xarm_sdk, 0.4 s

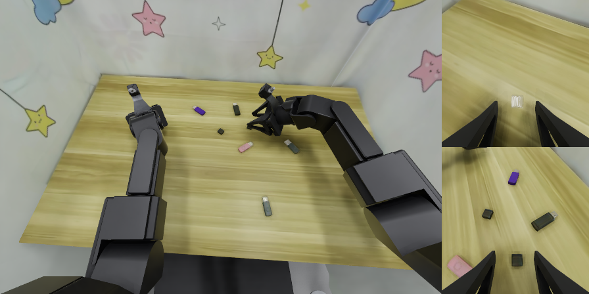R 586 -96 52, 33 71 -63, 91 -42 0, 44. L 628 247 22, 70 30 -65, 40 -92 1, 44. Base. Camera 217 23 547, 48 -3 -88, -3 -100 1
right.set_servo_cartesian([586.3, -95.9, 52.2, 180.0, -51.2, 65.2])
right.set_gripper_position(378)
left.set_servo_cartesian([627.6, 247.3, 22.4, 179.3, -49.3, 24.0])
left.set_gripper_position(377)
base.move(0.0, 0.0, 0.0)

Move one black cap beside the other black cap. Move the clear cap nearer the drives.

right.set_servo_cartesian([587.2, -101.2, 28.4, 180.5, -50.3, 64.4])
right.set_gripper_position(380)
left.set_servo_cartesian([631.7, 252.0, 26.5, 180.7, -50.0, 22.2])
left.set_gripper_position(381)
base.move(-0.2, 0.0, 0.0)
